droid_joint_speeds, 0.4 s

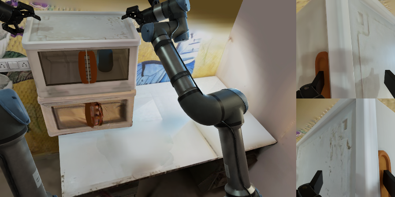R joints -69 -129 -29 -62 125 40, 800 -62 587, 38 76 -53, 13 -61 -78, 88. L joints -65 -113 -43 -102 39 4, 740 358 582, 45 -65 -62, 5 -67 74, 88. Camera -257 15 1043, 73 -17 -66, -12 -99 11

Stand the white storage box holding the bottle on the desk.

[0.00, 0.00, -0.01, 0.01, 0.00, 0.00, 0.00, -0.01, 0.01, -0.02, 0.02, 0.00, -0.01, 0.00]
